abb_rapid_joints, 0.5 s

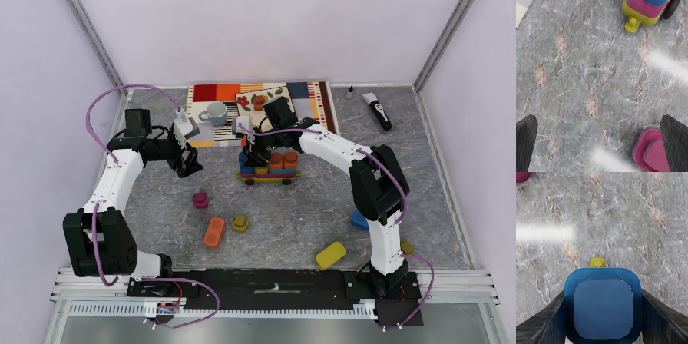R joints 36 118 91 -22 -42 -38, 350 77 119, 0 83 -55, 100 1 1, 42. L joints 4 81 62 -39 47 49, 330 221 160, 41 -71 -58, -86 -50 0, 75. Camera -167 8 951, 49 3 -87, 1 -100 -3
T_ROB_R: MoveAbsJ [35.8,117.6,91.4,-22.3,-41.9,-37.6], vmax, fine, tool0;
T_ROB_R: g_MoveTo 41.5;
T_ROB_L: MoveAbsJ [4.0,81.0,62.2,-38.5,47.4,49.3], vmax, fine, tool0;
T_ROB_L: g_MoveTo 74.6;

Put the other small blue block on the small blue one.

T_ROB_R: MoveAbsJ [35.8,118.4,91.0,-21.5,-41.6,-37.0], vmax, fine, tool0;
T_ROB_R: g_MoveTo 24.4;
